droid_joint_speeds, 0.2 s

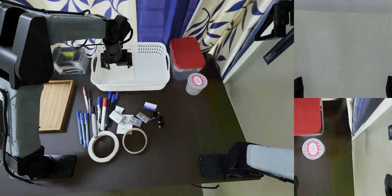R joints -13 77 97 -84 -6 -12, 270 -355 306, 46 1 -89, 1 -100 0, 98. L joints -28 133 104 -51 -8 -33, 438 105 11, 21 4 -98, 10 -100 -2, 92. Camera -18 -31 515, 48 -1 -88, 0 -100 0

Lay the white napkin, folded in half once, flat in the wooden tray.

[0.00, 0.00, 0.00, 0.00, 0.00, 0.00, 0.00, 0.01, -0.01, -0.03, 0.03, 0.04, 0.01, 0.11]
